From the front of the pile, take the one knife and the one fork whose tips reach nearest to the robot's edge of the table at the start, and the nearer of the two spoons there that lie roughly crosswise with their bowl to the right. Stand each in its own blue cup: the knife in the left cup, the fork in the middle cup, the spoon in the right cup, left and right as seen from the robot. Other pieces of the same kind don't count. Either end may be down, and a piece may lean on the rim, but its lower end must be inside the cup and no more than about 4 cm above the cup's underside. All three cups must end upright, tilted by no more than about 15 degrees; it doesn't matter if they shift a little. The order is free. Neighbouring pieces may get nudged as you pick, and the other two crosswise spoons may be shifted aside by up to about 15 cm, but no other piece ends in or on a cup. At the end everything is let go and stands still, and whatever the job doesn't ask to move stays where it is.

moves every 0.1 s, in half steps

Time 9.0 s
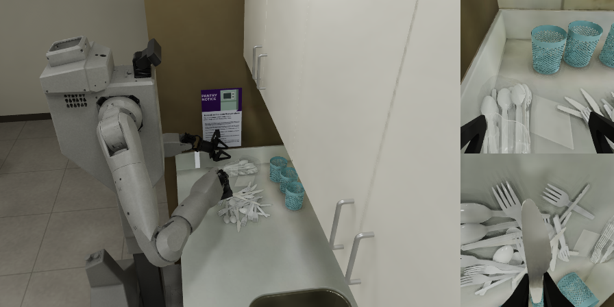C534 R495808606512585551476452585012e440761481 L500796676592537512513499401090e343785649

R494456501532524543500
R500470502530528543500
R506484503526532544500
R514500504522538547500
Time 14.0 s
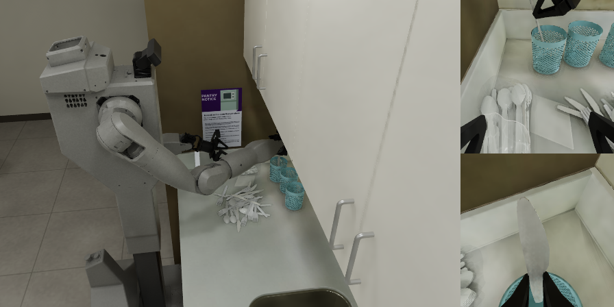C534 R565803685521568570596500471012e469764579 L500796676592537512513499401090e343785649

R505576478
R500552486
R497536494
R498516500500500500514
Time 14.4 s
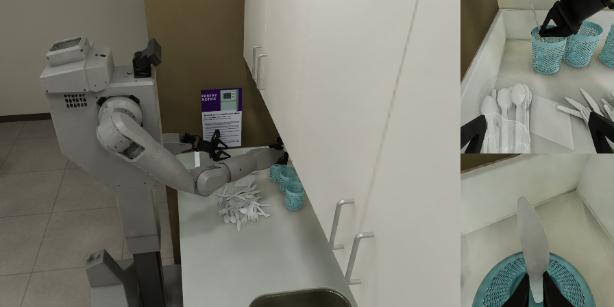C534 R565813681521569569596500470014e468765578 L500796676592537512513499401090e343785649

R500506502500500500513e507496493
R500500502500498500509e509496493
R502496498
R509498495
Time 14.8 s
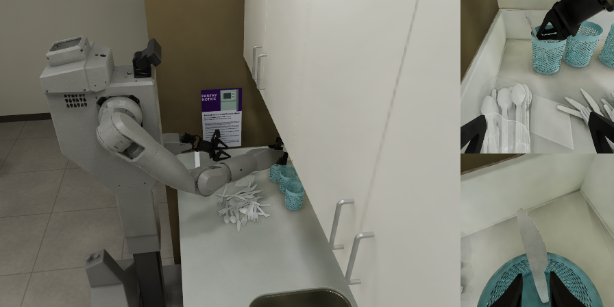C534 R565813682520569570596501471023e468765578 L500796676592537512513499401090e343785649

R505500497
hold
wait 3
R499492494
R496486487
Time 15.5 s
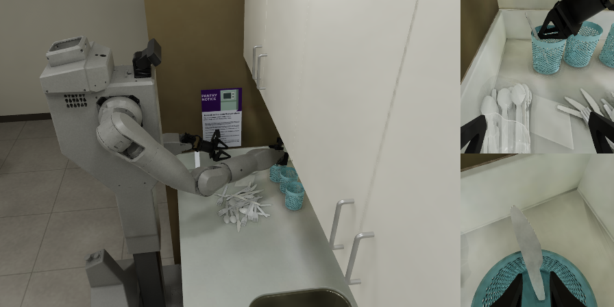C534 R565812681521569570596500471023e469765576 L500796676592537512513499401090e343785649

R490470472
R483458463
R463448446496496497500
R451442433493492493500e492530398
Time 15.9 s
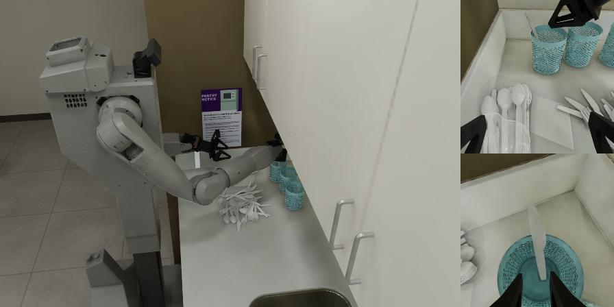C534 R560802674521569569596498473023e467769566 L500796676592537512513499401090e343785649

R436446422487480480500e497522374
R427454413482470473500
R418466408475460460500e504498353
R411476403472452452500e506484343
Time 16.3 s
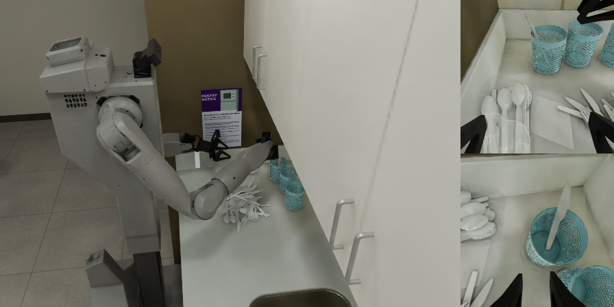C534 R548794661521573565598479492023e468770544 L500796676592537512513499401090e343785649

R403484400471442446505e509472336
R401488399470438443505e507460337
R428488419478452457500e507464376
R423490415474446454500e507456378
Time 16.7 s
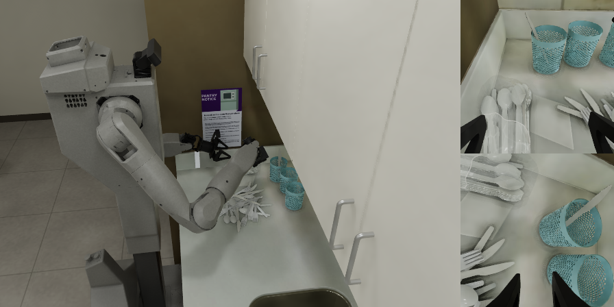C534 R534793649522576561586455526027e469766523 L500796676592537512513499401090e343785649

R417496412472442454500e505448378
R415500411468438455506e508440386
R417500412466436457506e508434398
R426502419465438459505e510436415
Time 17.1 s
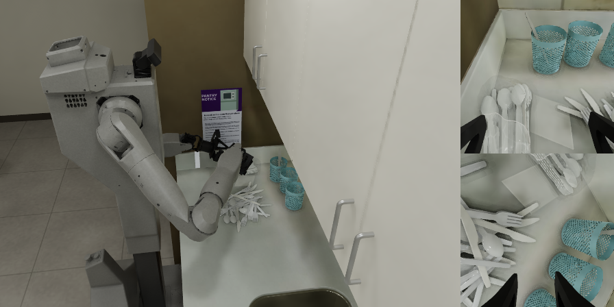C534 R516794634521583552549445567032e470756503 L500796676592537512513499401090e343785649

R439502429467444461500
R446510440469446461500
R445518446471444464500
R445532448470444466500
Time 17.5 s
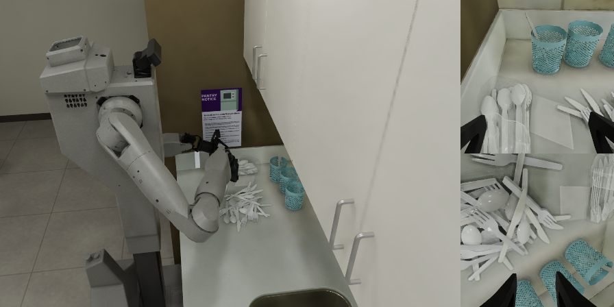C534 R504798622525587542502456590033e470747493 L500796676592537512513499401090e343785649

R451544447468444465500
R454558451468446469500
R455566457467448473500
R463576464469454475500e480522497
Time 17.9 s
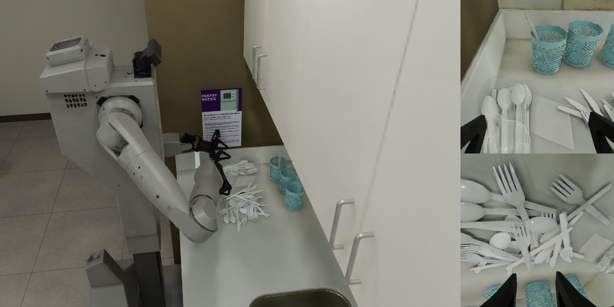C534 R495811612530590531458483589033e469744488 L500796676592537512513499401090e343785649

R466582471471458478500e471538504
R468586481480474487500
R469590488487484494500
R488558500494492497500e468542510
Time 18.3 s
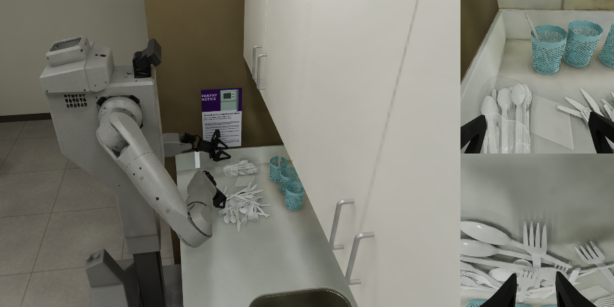C534 R490827607534591525442500581033e465750489 L500796676592537512513499401090e343785649

R499536504e465540507
R497520506
R482518501
R485508504
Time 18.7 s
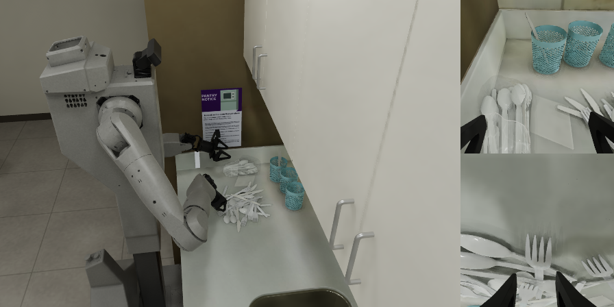C534 R490831607535591524442501581033e461754489 L500796676592537512513499401090e343785649

R497500506
R499498506
R499498506
R497498504
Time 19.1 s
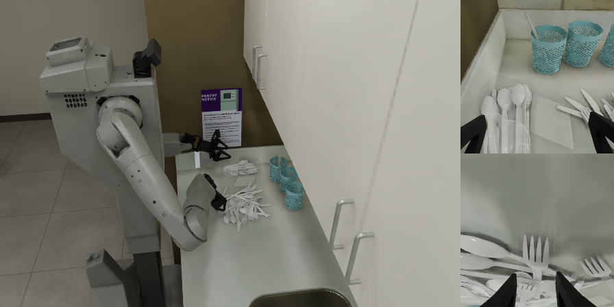C534 R490831608535591524442501581033e461754490 L500796676592537512513499401090e343785649

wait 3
R500506500
R502512500
R500510500
R502512498500498498500e480516499
